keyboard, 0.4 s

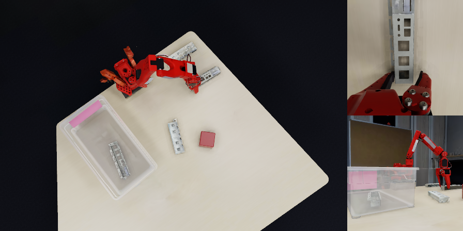R 67 1415 366, 0 100 0, 53 0 -85, 35. Camera 1436, 0 98 18, 100 0 0

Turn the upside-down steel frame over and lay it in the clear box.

> d1 x28
